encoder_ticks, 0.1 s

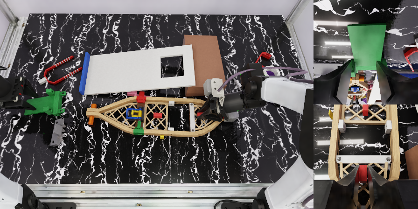R joints 1 106 55 -35 -62 -86, 298 -165 37, 2 88 -48, 100 -2 0, 13. L joints 21 111 80 -59 6 -73, 335 386 52, 3 -10 -99, 100 7 2, 41. Camera -10 -11 724, 45 -1 -89, 0 -100 1
2059,3250,2672,1648,1343,1070,13,2287,3316,2957,1373,2113,1222,41

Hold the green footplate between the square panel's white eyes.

2059,3250,2672,1648,1343,1070,0,2286,3313,2956,1368,2155,1206,41
